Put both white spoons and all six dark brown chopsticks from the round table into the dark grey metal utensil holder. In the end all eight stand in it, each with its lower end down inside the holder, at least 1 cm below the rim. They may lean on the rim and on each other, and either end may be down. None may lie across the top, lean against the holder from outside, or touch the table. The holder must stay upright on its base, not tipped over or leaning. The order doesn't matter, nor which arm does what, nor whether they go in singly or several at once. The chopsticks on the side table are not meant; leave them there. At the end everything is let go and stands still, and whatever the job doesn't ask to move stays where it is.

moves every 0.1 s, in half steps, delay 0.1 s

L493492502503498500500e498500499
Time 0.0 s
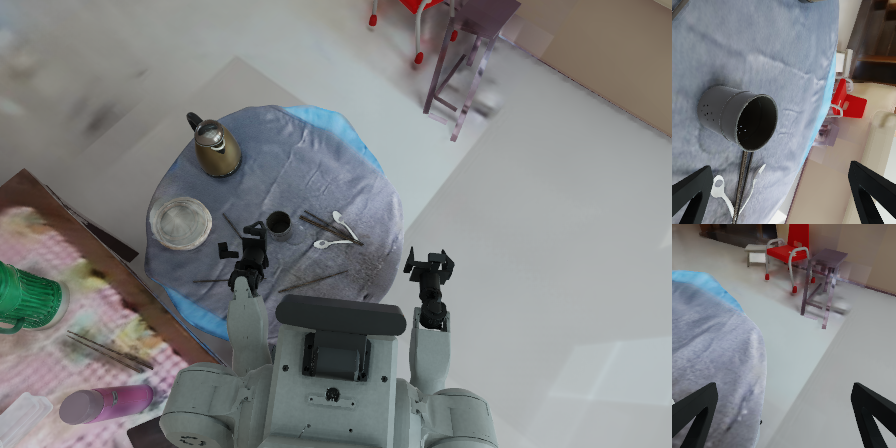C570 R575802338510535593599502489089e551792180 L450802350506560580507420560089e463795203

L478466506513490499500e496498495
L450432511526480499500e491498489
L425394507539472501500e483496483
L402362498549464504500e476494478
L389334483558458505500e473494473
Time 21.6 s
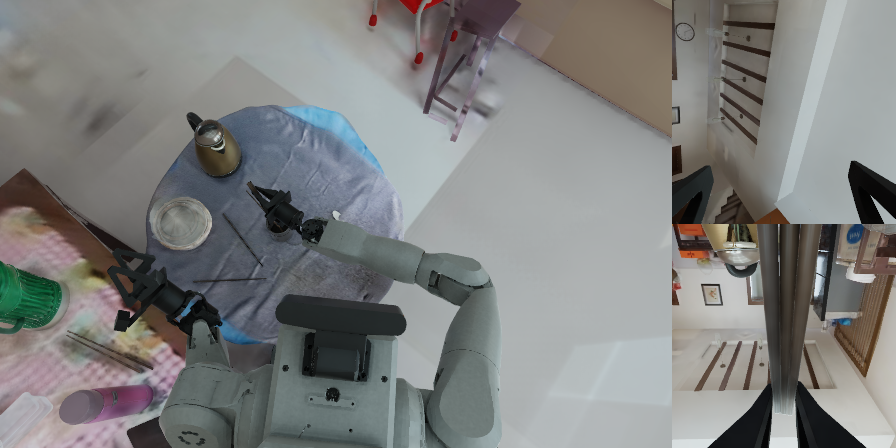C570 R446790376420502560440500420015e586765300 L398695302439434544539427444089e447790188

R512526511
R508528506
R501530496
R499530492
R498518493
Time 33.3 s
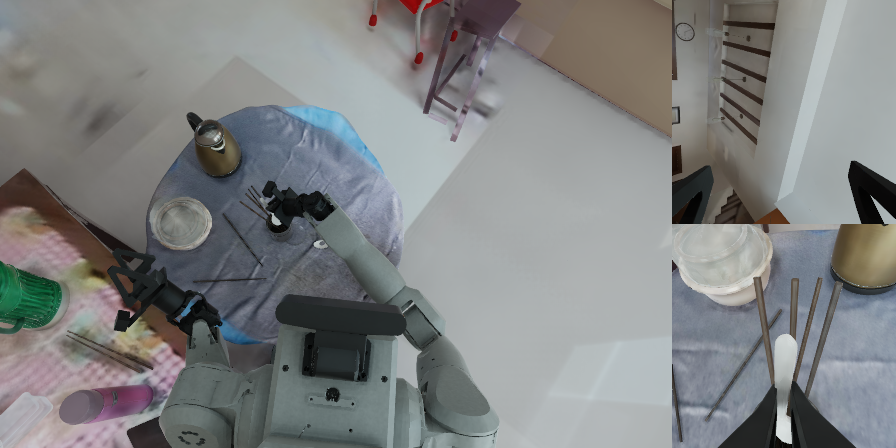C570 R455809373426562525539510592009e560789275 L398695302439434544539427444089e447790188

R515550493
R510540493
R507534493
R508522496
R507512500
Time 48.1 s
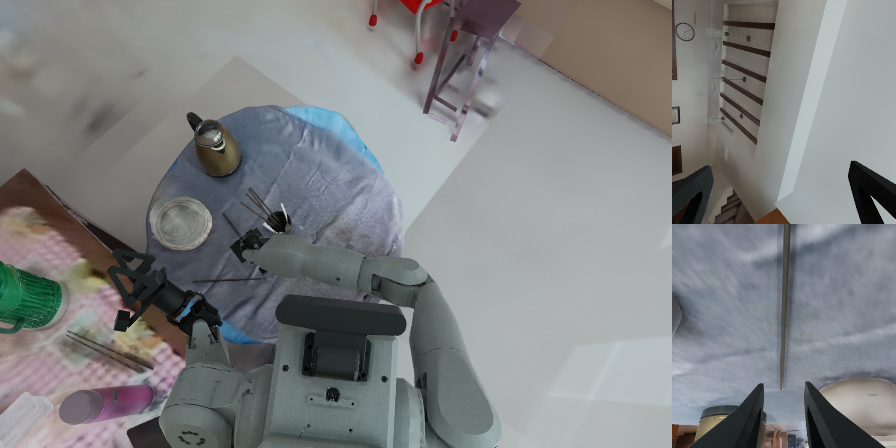C570 R433836353472590534422499437027e550770301 L398695302439434544539427444089e447790188

R496492505
R496494502
R496496502
R499498502
R497498500
hold
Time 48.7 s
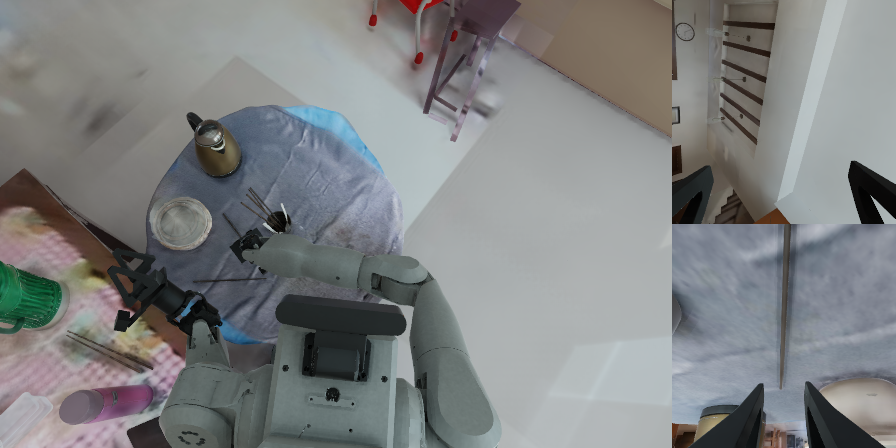C570 R432835353472590534422499438027e549769302 L398695302439434544539427444089e447790188

hold
R493518507498502499500
R487536515500504497500
R486556519
R485564514500502500500
R491560509
R494550505
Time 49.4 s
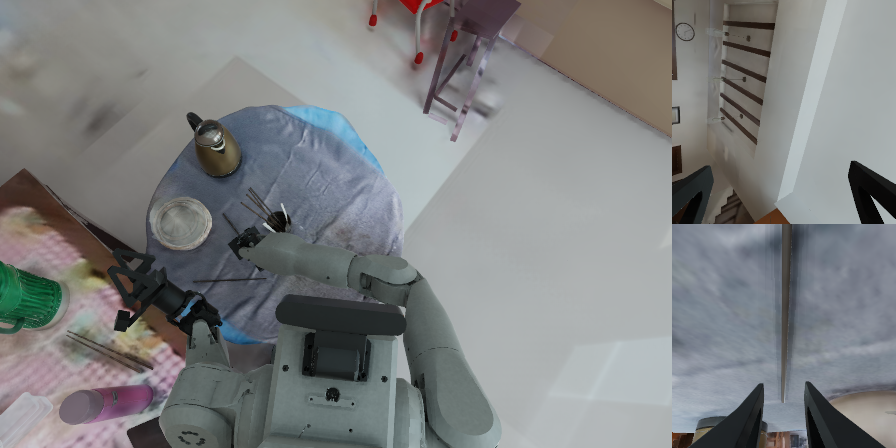C570 R429844358472589535421499439027e543769301 L398695302439434544539427444089e447790188

R496534499
R498522496e485518479
R502516494e491520479
R503520490
R503520490
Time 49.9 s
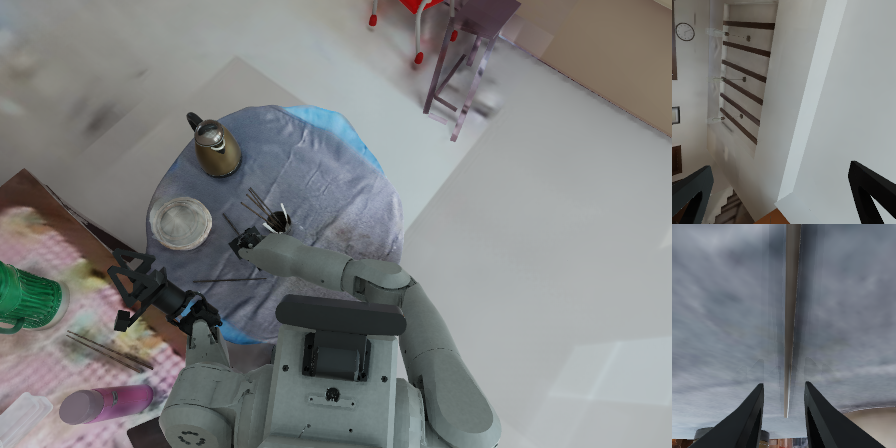C570 R428849359472589536420499440027e539771298 L398695302439434544539427444089e447790188

R503516492
R501512496
R500512493
R502510494500500497473
R502508494500500497473
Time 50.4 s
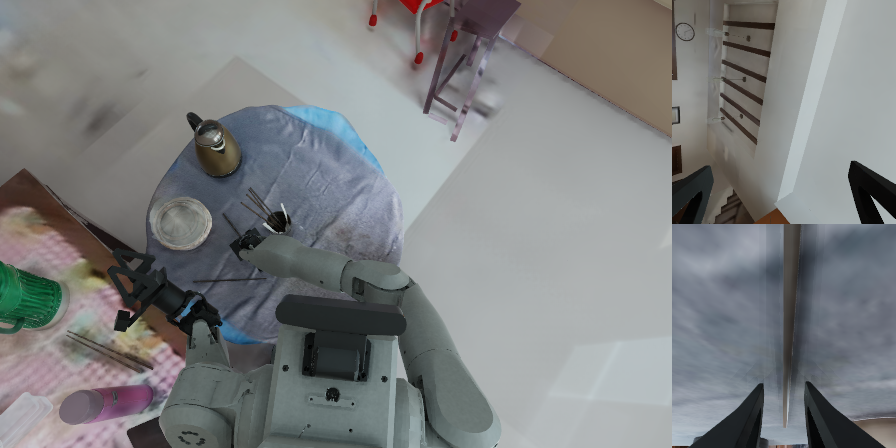C570 R428851359472589535420499440014e539771297 L398695302439434544539427444089e447790188

R500508493498500499486
R501508496
R504508495
R504506495
R504490495
R501472496
R501448498
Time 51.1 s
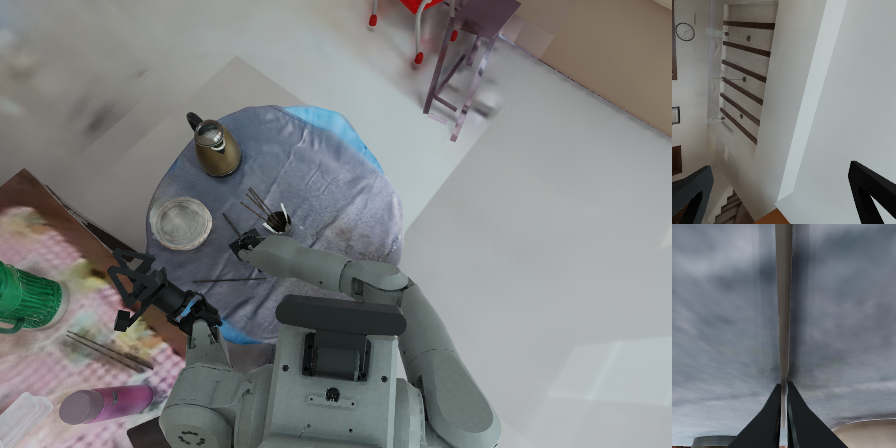C570 R429850358474590535420500440004e539771297 L398695302439434544539427444089e447790188

R498428503
R498448506
R500476507
R502492507
R504498505
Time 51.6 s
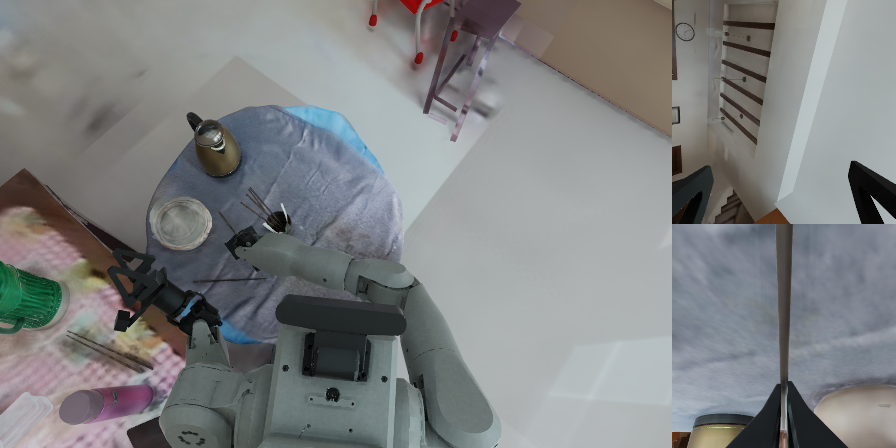C570 R427841357472590535420499439004e541771298 L398695302439434544539427444089e447790188

R504496505
R502496504
R502496504
R502498504
R500498503
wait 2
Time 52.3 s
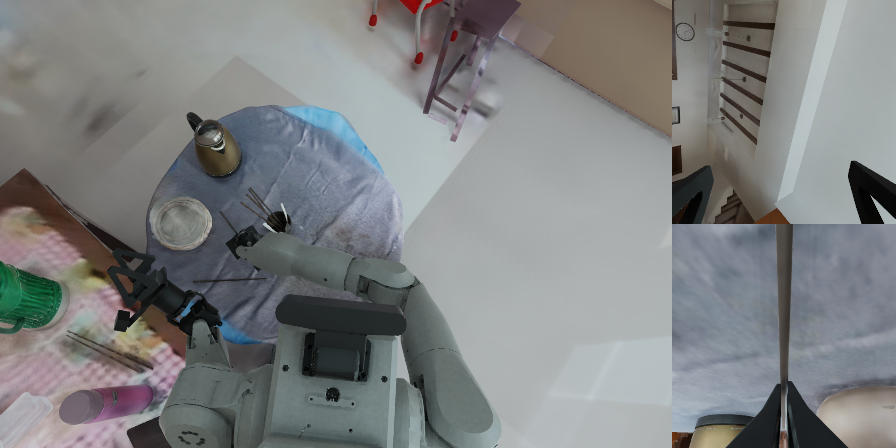C570 R428841358473590535420499440004e542771299 L398695302439434544539427444089e447790188

hold
R500478500497504500497
R500456503494506501497
R502428507489510502497
R501412506485516504497e507472527
R501402506478524504497e501466533
R504394515475528504497
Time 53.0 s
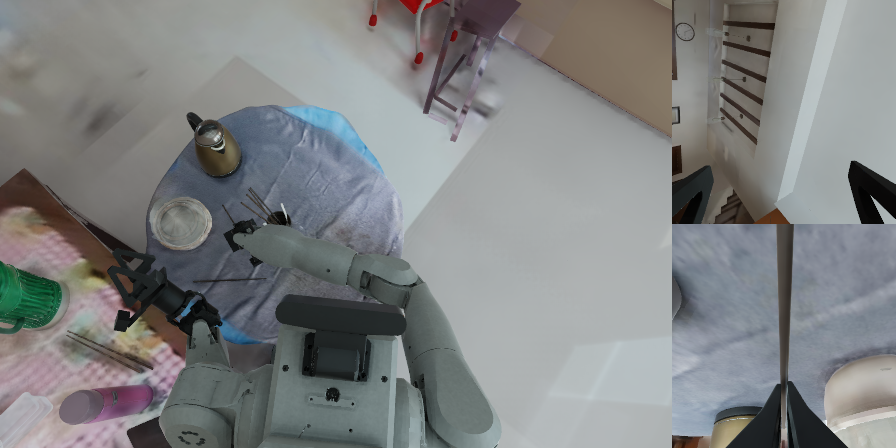C570 R430826358477594526413492451004e542768302 L398695302439434544539427444089e447790188

R503390520471532506497
R502398511466534505497e483462530
R495402506465534504497e480450537
R497398518468536504497
R503400530468538504497
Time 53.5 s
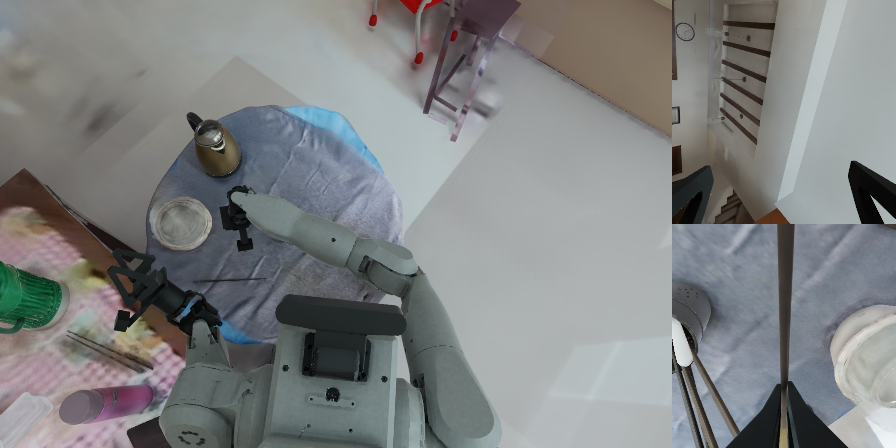C570 R432800362479598504403480484004e539759309 L398695302439434544539427444089e447790188

R505414524465538504497e490446537
R506428519465538504497e498440540
R513426527466538502497
R517426535466540502497
R512438528463538503497e500452527
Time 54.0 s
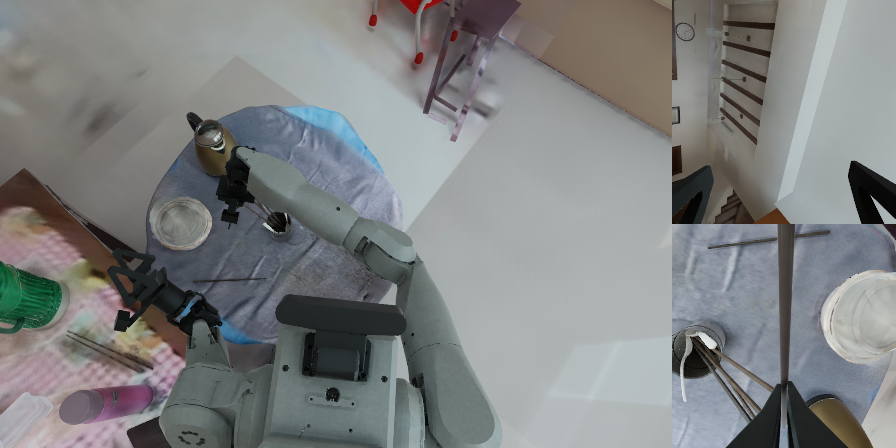C570 R434782366474595483405477520004e536749315 L398695302439434544539427444089e447790188

R507454517463538503497e507452527
R511452525467538501497
R515454531466540502497
R516466526463538503497
R513482519463538503497e519476514
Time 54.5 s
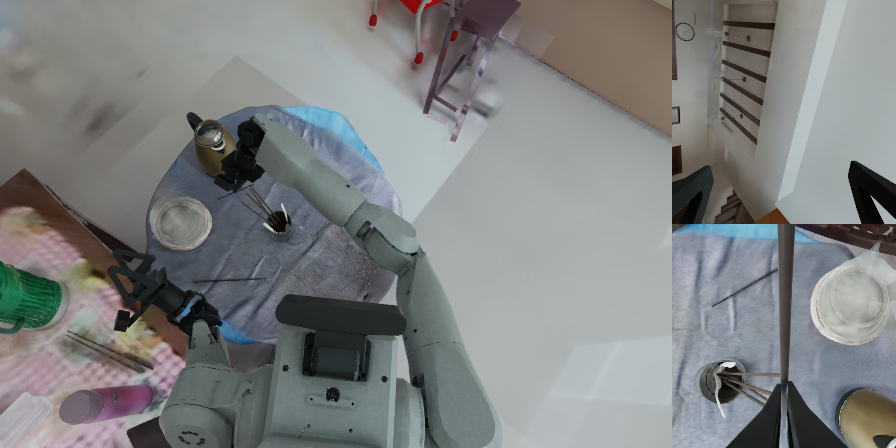C570 R437768373460584463420488559004e537740320 L398695302439434544539427444089e447790188

R514490518463538503497e530478517
R521494522466538500497
R526490532465540504497
R524510522463540503497
R519526511462540502497e538518495
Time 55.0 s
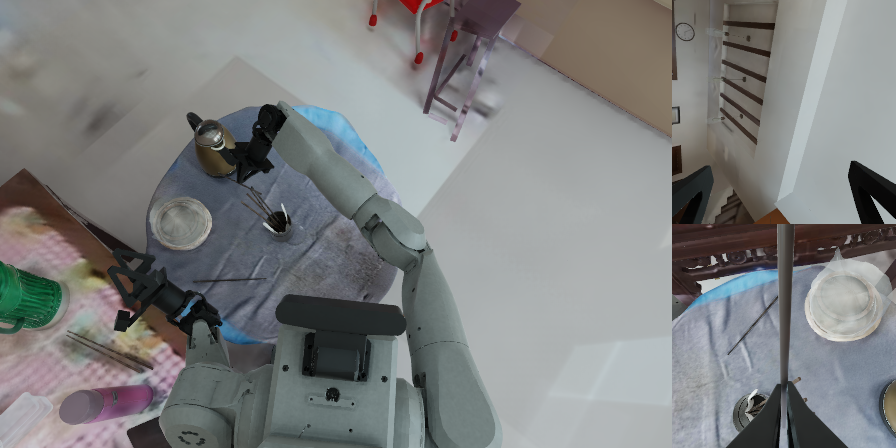C570 R440764377444569454443509582004e542740321 L398695302439434544539427444089e447790188

R522550506462538502497e545528493
R536560511464536501497
R542576513479524502497
R542606501488512499497
R533614489494504498497
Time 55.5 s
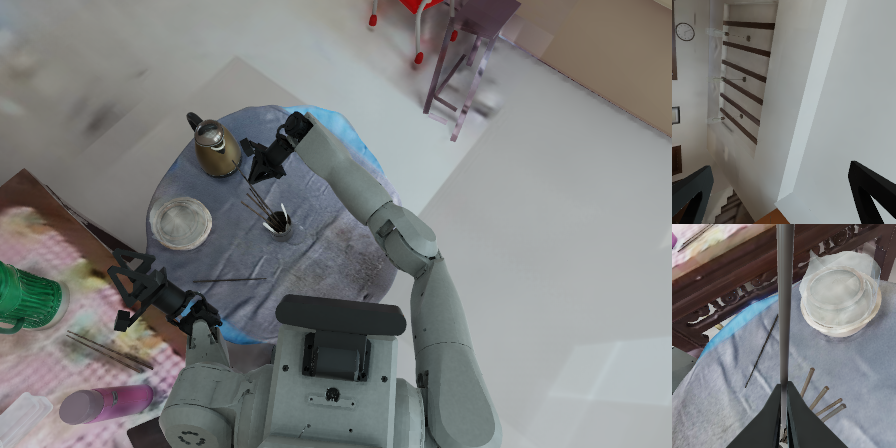C570 R447775379432557454463528589004e549746318 L398695302439434544539427444089e447790188

R525608483
R517592483e511524485
R516582485e511520488
R517568487
R518562496
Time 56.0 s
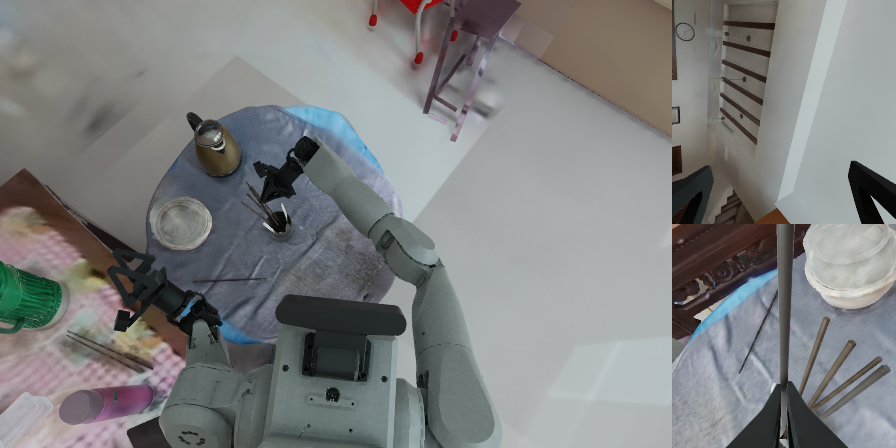C570 R451799375432556452463530588004e551754314 L398695302439434544539427444089e447790188

R515560493
R510554490
R507546488
R507538490
R504524495
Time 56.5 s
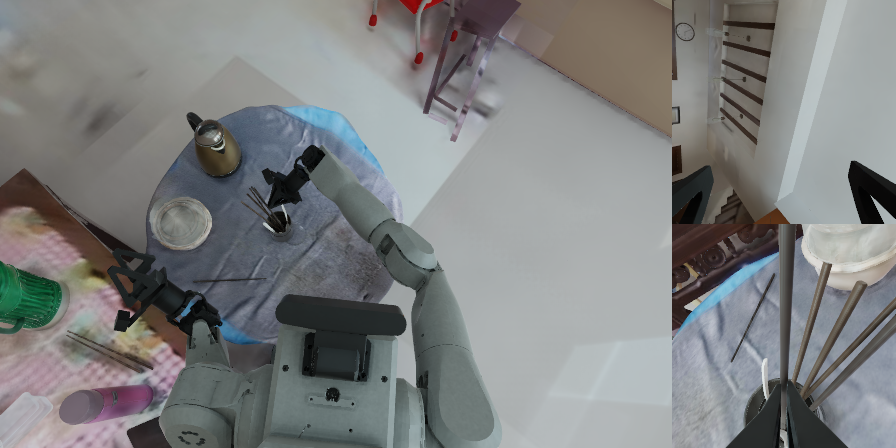C570 R455809375431556453464530588004e551757312 L398695302439434544539427444089e447790188

R500514497e504498501
R500508497e505496504
hold
R501496506
R499498504
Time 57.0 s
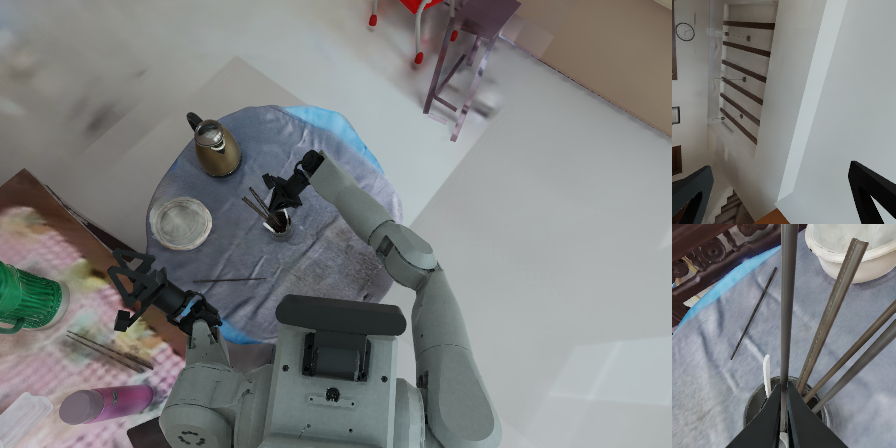C570 R455812373432556453464531588004e551757311 L398695302439434544539427444089e447790188

hold
hold
hold
hold
hold
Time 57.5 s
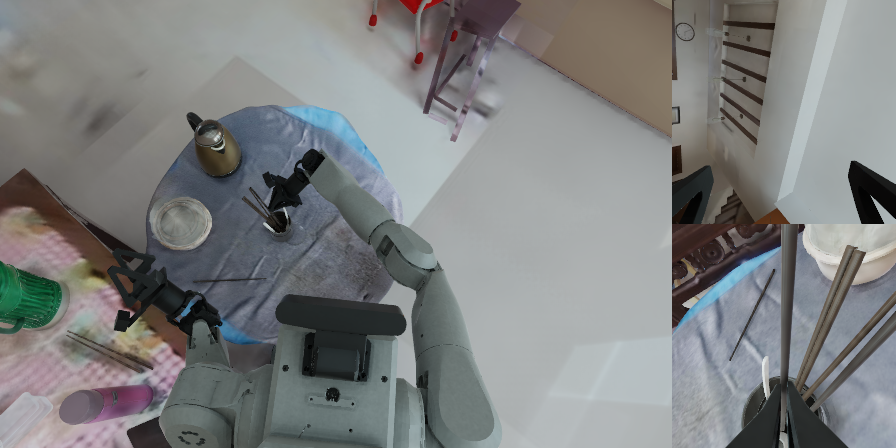C570 R454811374432556453464530588004e551757312 L398695302439434544539427444089e447790188

hold
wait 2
R500500500500500500514
R500500500500500500511
R500500500500500500509
hold
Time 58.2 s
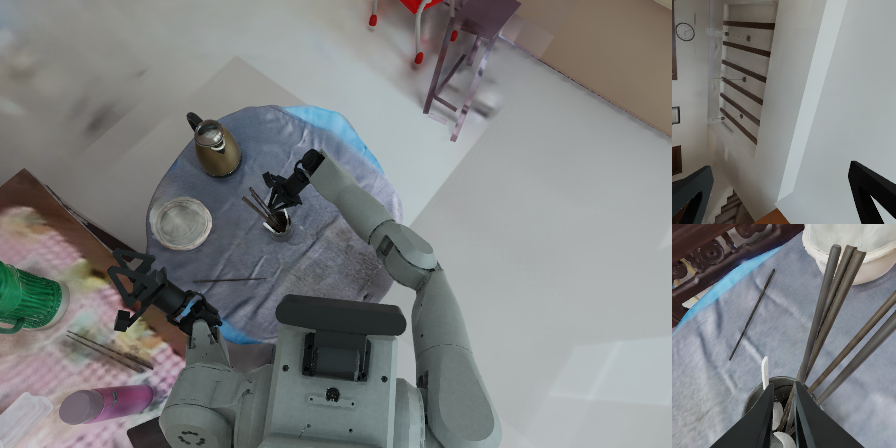C570 R454811374432556453464530588014e551757312 L398695302439434544539427444089e447790188

hold
hold
R519498511500500500514
R536494521500500500514
R540494517506506495508
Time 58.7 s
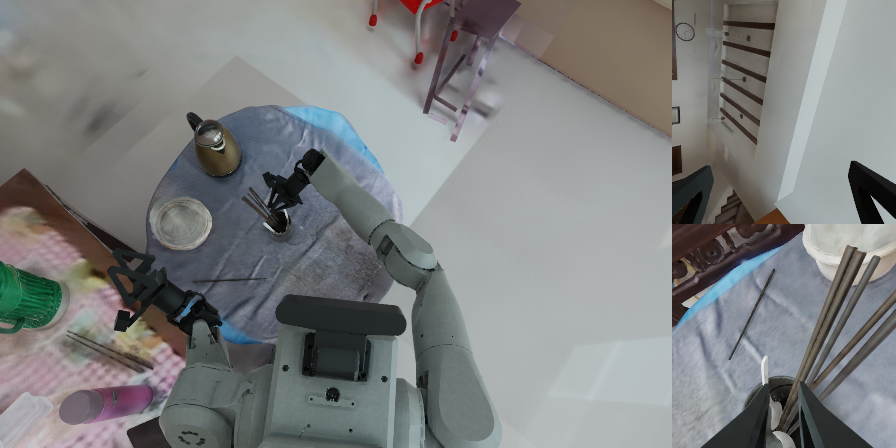C570 R455811374432556453463530588023e552757311 L398695302439434544539427444089e447790188

R537498507513510489500
R503512462516512485500
R467522426519514484500
R435538389516512485500
R417544373512508487500
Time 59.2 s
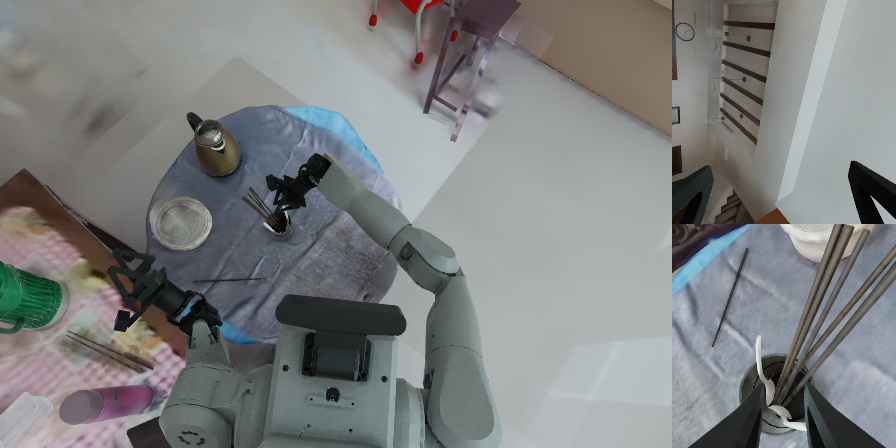C570 R455813369434570472480519596027e565762307 L398695302439434544539427444089e447790188

R414544380511508488500
R411538391511508491500
R408540391511506491500
R405542389510506490500
R408544396510508490500
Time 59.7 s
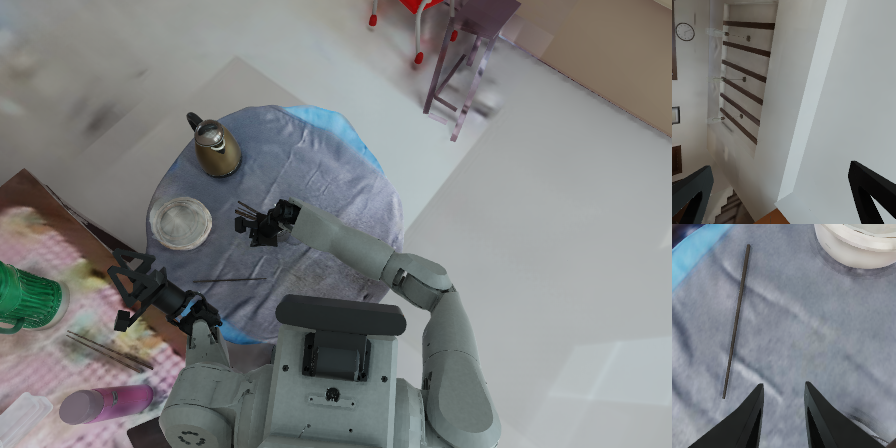C570 R435824345441580487490508599027e560773297 L398695302439434544539427444089e447790188

R411542405509508491500
R425540423509506491500
R435538436507506493500
R453530456506504495500
R463526466502504497500
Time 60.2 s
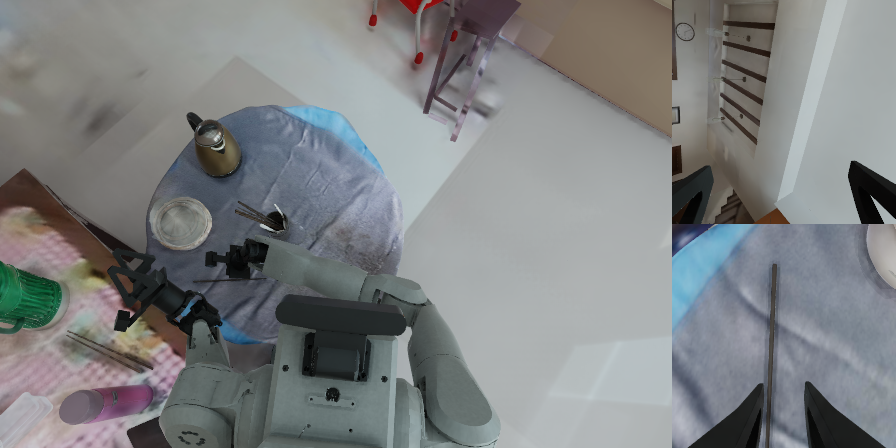C570 R417832327446584498495500600027e548781288 L398695302439434544539427444089e447790188

R482518484
R495510496
R503504500
R503504500
R503504500
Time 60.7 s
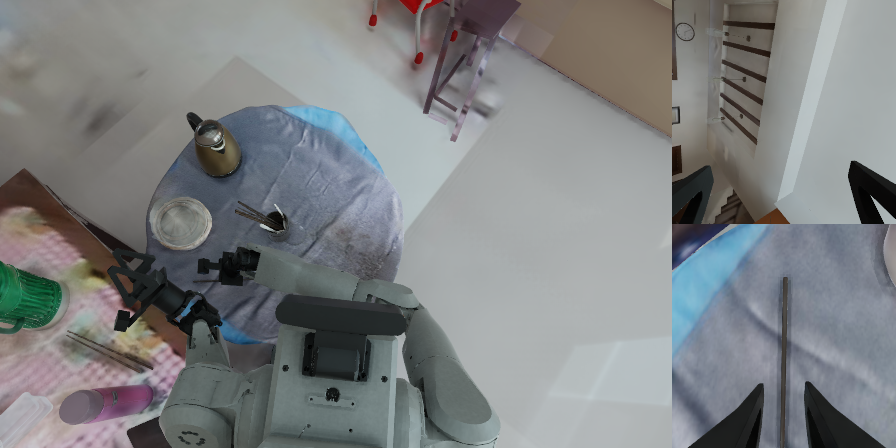C570 R415834326446584499496499600027e544782285 L398695302439434544539427444089e447790188

hold
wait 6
R490518500
R480538500500502500500
R474556498
R467556491
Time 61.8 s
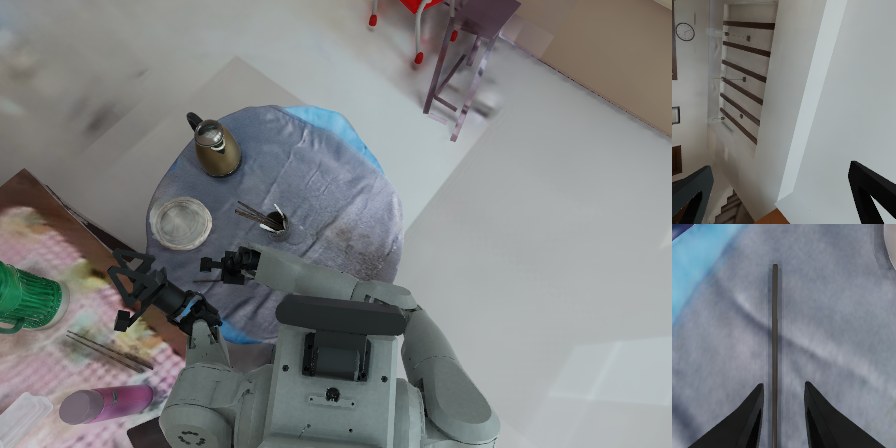C570 R414841328447585500499499600027e542783284 L398695302439434544539427444089e447790188

R468546489
R476538495
R485522497
R491514499
R494508498
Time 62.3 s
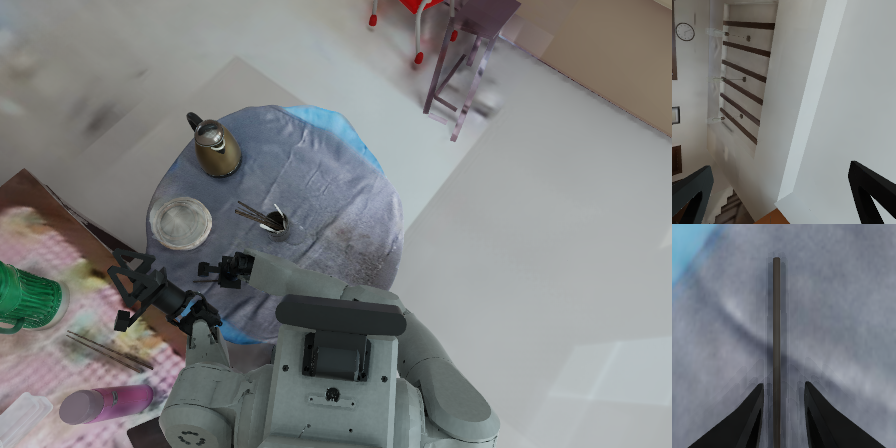C570 R410850327447585499498500600027e536783281 L398695302439434544539427444089e447790188

R495506496
R495506496
R495506496e499494509
R495504496e499494509
R497504498
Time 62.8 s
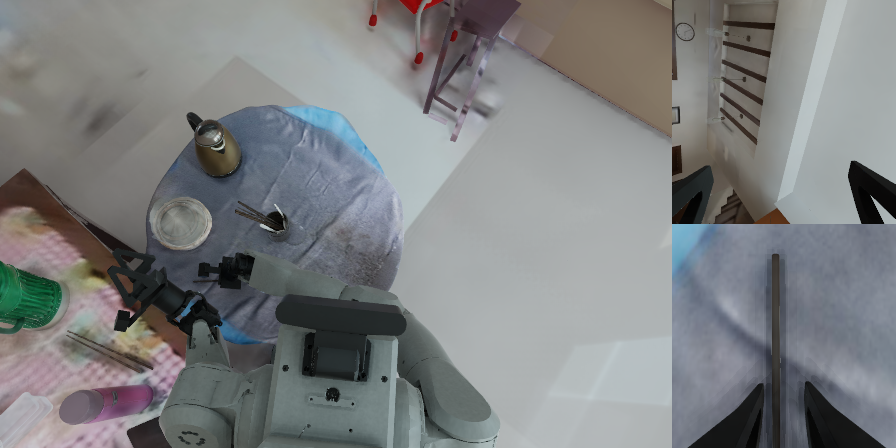C570 R410851327447585500499500600027e535783281 L398695302439434544539427444089e447790188

R498504499500500500473
R498504499500500500473
R500504500501500498486
R500502500
hold
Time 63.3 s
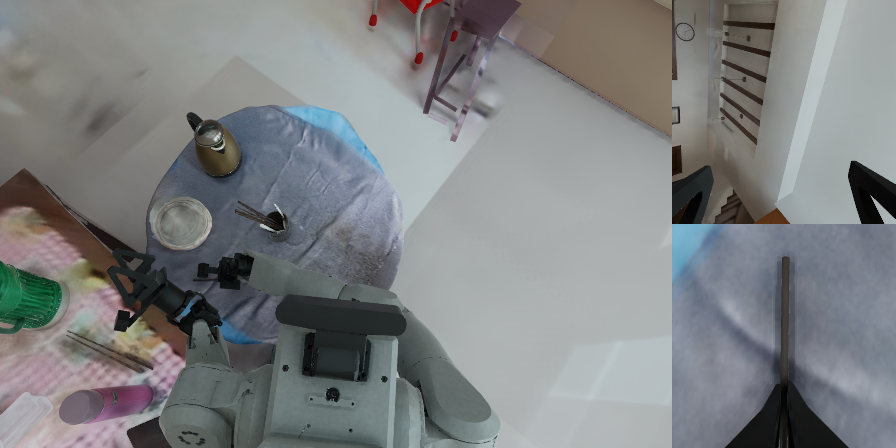C570 R409851326446584499498500600004e535783282 L398695302439434544539427444089e447790188

hold
R500486500
R500468500
R500444500
R498426503
R496444505
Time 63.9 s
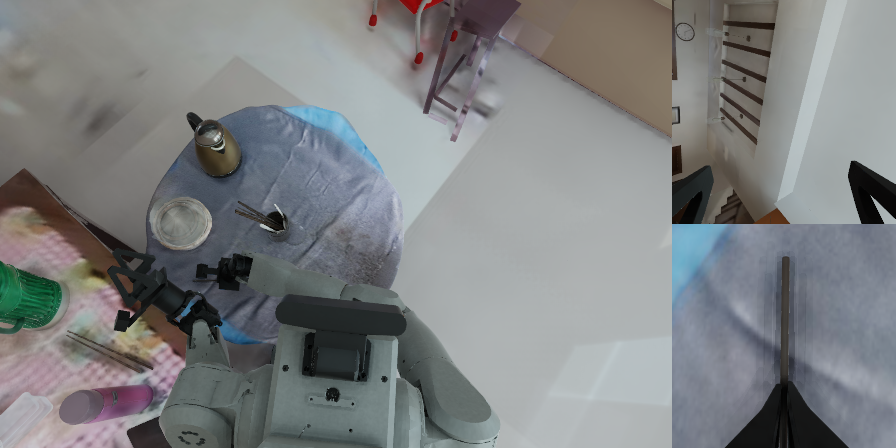C570 R410847325448586499498500600004e536783283 L398695302439434544539427444089e447790188

R497470508
R499490502
hold
R500496500
hold
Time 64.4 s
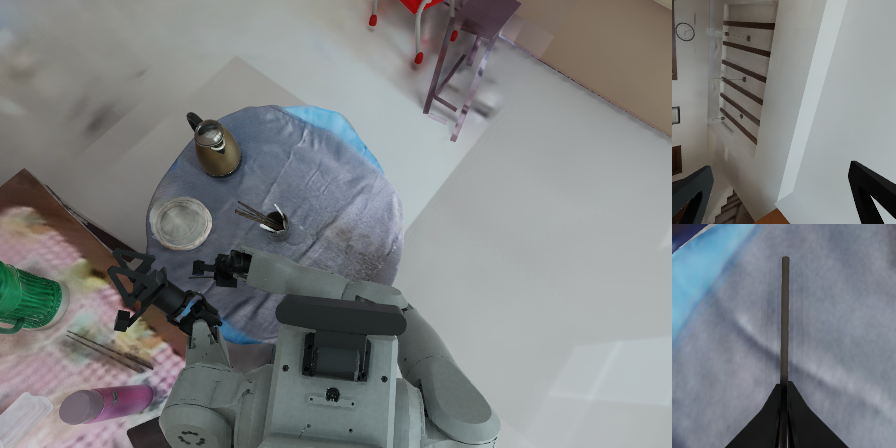C570 R409841326447585500498499600004e538782285 L398695302439434544539427444089e447790188

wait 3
R502478507502502504496
R507458510502504507496
R515432521505508516496
R518418530508512526496
R531406540513518537496
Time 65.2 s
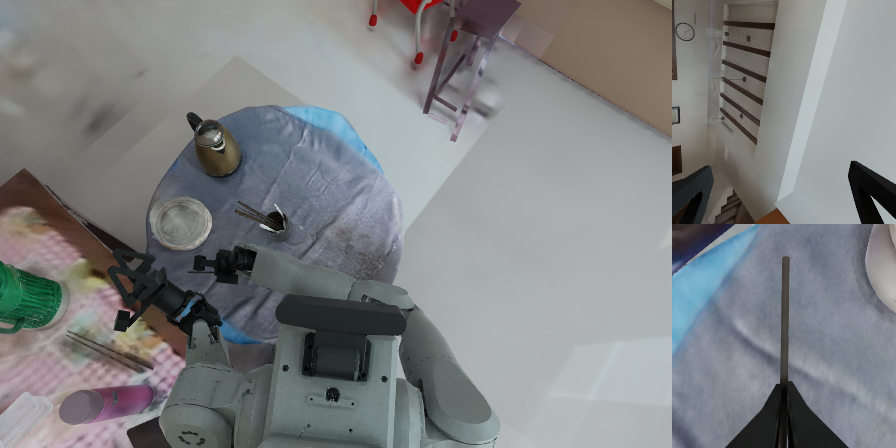C570 R411828331439579506504495600004e544784283 L398695302439434544539427444089e447790188

R541408539512520541496
R547410544513522544496
R548410552513522544496
R550410561514522545496
R551414562514522545496
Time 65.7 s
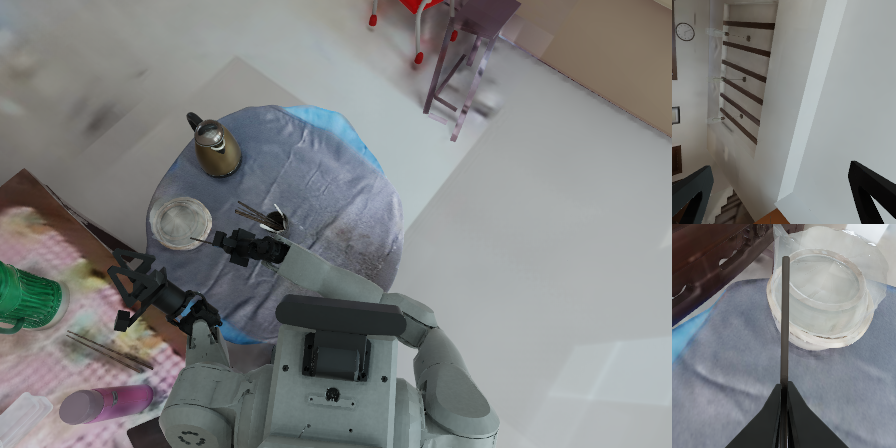C570 R421802346417548528526488596004e557790274 L398695302439434544539427444089e447790188

R555428564513522544496
R554436562511522545496
R554448562513522544496
R552454560514522545496
R548468557513522544496
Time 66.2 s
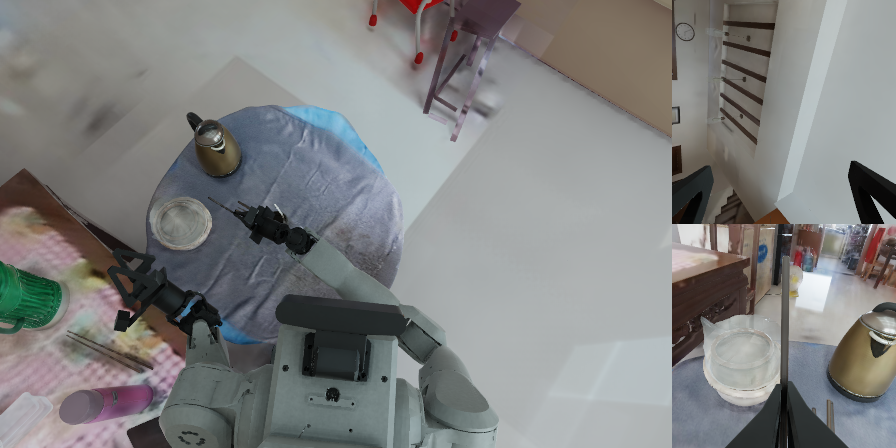C570 R435783364413507548547491588004e561794265 L398695302439434544539427444089e447790188

R547484554511522543496
R548504550509520536496
R548512550508516533496
R542544533504508518496
R537572517499504504496
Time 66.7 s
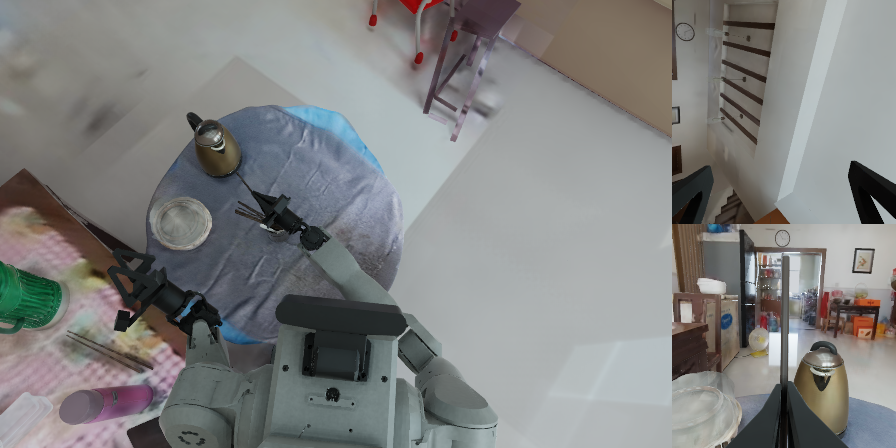C570 R448782377423477560562500579004e558796259 L398695302439434544539427444089e447790188

R527582497e496508478
R523586489e493510473
R515582483
R511570485
R507554488
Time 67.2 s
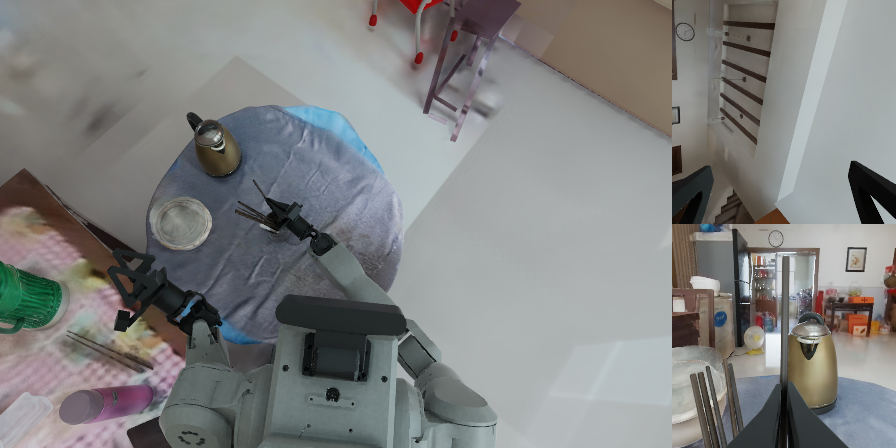C570 R454800377424479561562500578004e557797255 L398695302439434544539427444089e447790188

R508546489
R505538489
R504534491
R500522493
R499510494
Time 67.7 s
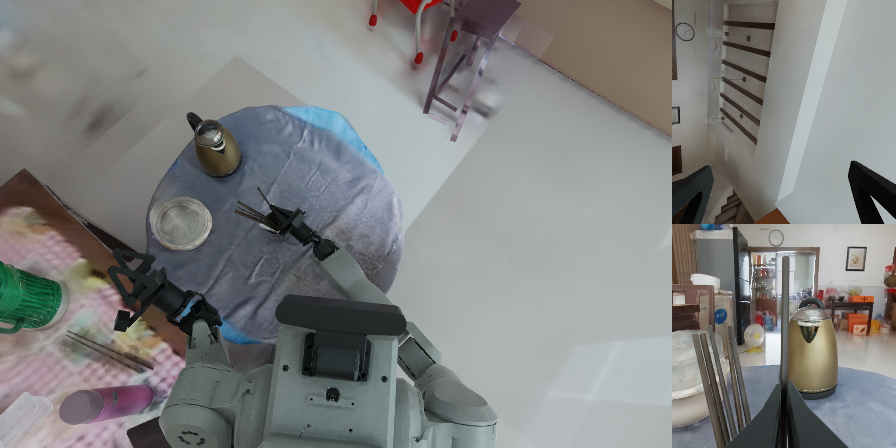C570 R456808376424479561562500578004e557798254 L398695302439434544539427444089e447790188

R496502495
R496502495
R498504496
R498502496
R497502498
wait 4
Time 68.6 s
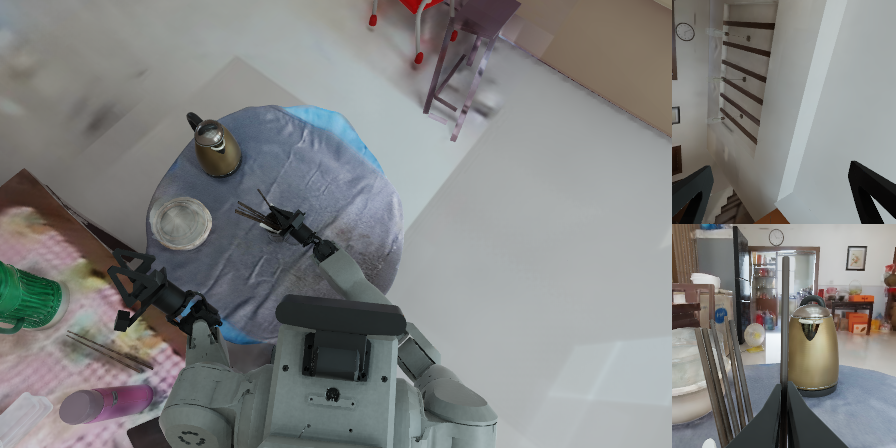C570 R455808375424479561562500578004e557798254 L398695302439434544539427444089e447790188

hold
R500500500500500500514
R500500500500500500511
R500500500500500500509
hold
hold
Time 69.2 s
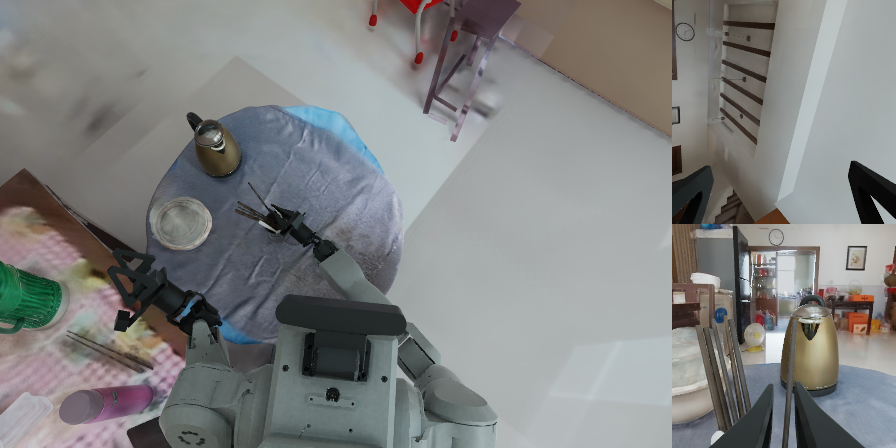C570 R455808375424479561562500578014e557798254 L398695302439434544539427444089e447790188

hold
R513496489500500500526
R525496479500500500526
R543494465500500500515
R555494458
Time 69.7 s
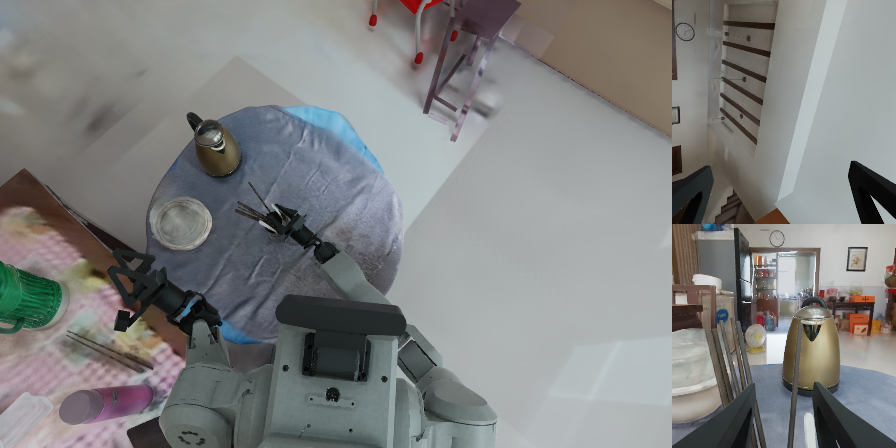C570 R457807371423478560562500579039e561798250 L398695302439434544539427444089e447790188

R568486448
R575478441
R578464430
R580460424
R571452430e569492422
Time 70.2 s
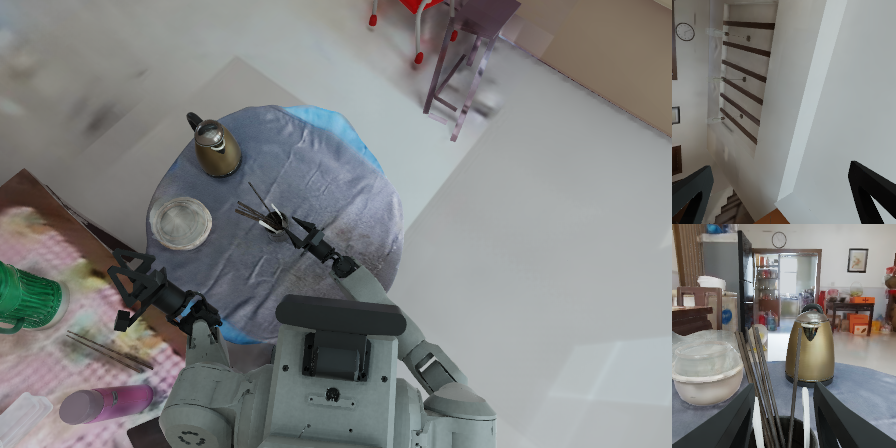C570 R471801358423478560562500579039e575799238 L398695302439434544539427444089e447790188

R562450439e558488431
R541454458
R521452468
R511470488
R507486498
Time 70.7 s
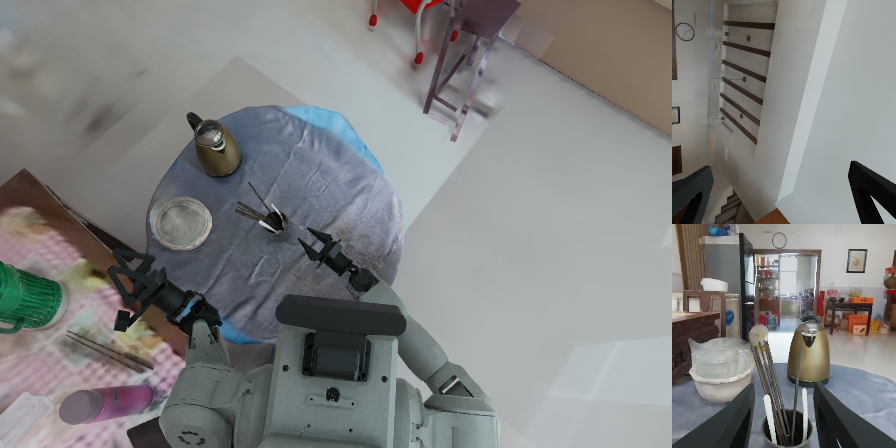C570 R482789346423478560561500579039e587797226 L398695302439434544539427444089e447790188

R505496504
R505500504
R503500502
hold
hold
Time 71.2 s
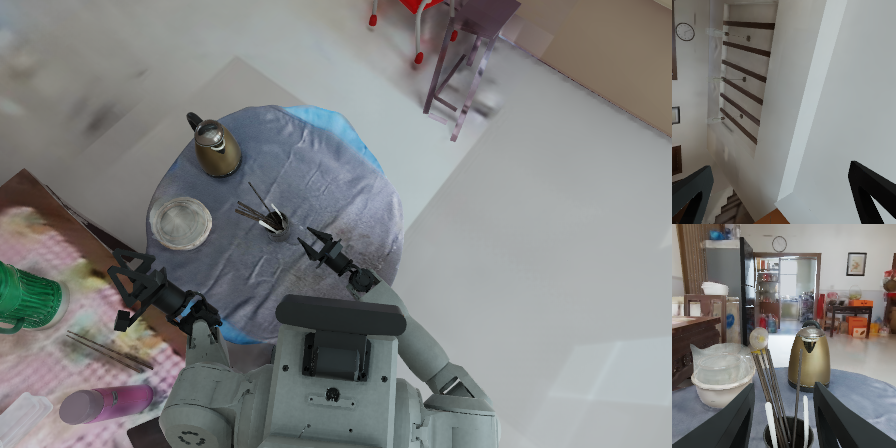C570 R482788346423478560562500579039e587797225 L398695302439434544539427444089e447790188

hold
hold
hold
hold
hold
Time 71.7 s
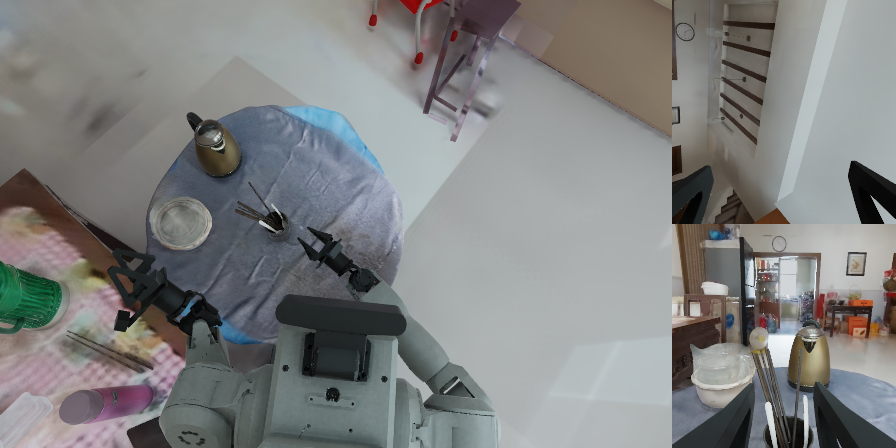C570 R482788346423478560562500579039e587797225 L398695302439434544539427444089e447790188

hold
hold
hold
hold
hold
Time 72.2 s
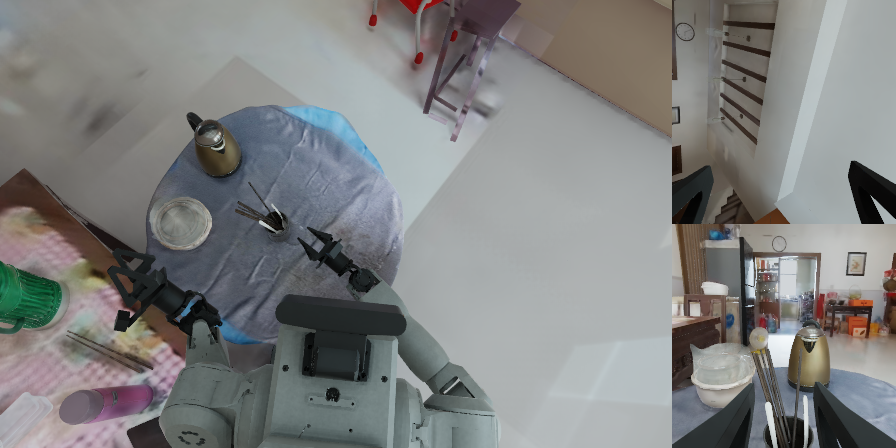C570 R482788346423478560562500579039e587797225 L398695302439434544539427444089e447790188

done
